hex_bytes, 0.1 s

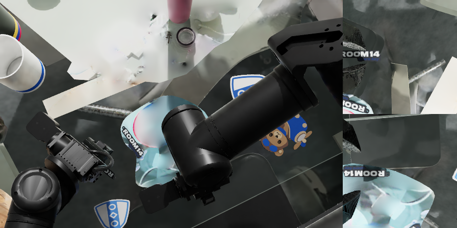R 59 963 -1, 0 100 0, -40 0 92, 68. L -176 968 34, 0 100 1, 63 -1 78, 26. Camera 981, 0 99 16, 100 0 0

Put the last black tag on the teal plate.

7FC7F67B48017FE81B000800800800800800800D8B
